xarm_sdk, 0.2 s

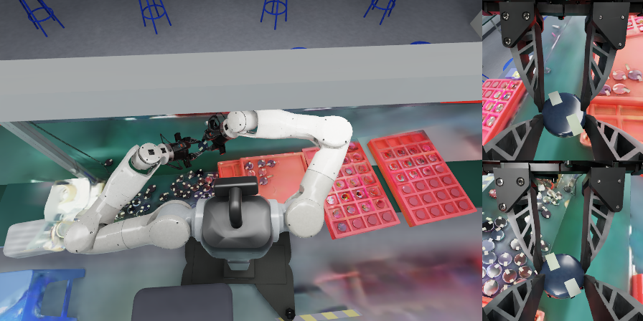R 367 119 338, 7 66 -75, 89 30 34, 38. L 359 148 334, 45 -69 -56, -89 -30 -34, 38. Camera -195 0 1253, 46 -3 -89, -6 -100 0
right.set_servo_cartesian([367.1, 119.4, 337.6, 155.4, -34.3, 122.8])
right.set_gripper_position(390)
left.set_servo_cartesian([359.1, 147.7, 334.2, -148.8, -48.8, -96.1])
left.set_gripper_position(389)

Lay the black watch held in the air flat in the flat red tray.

right.set_servo_cartesian([366.8, 120.4, 338.1, 155.5, -34.2, 122.8])
right.set_gripper_position(0)
left.set_servo_cartesian([357.8, 147.3, 335.0, -148.8, -48.8, -96.7])
left.set_gripper_position(602)
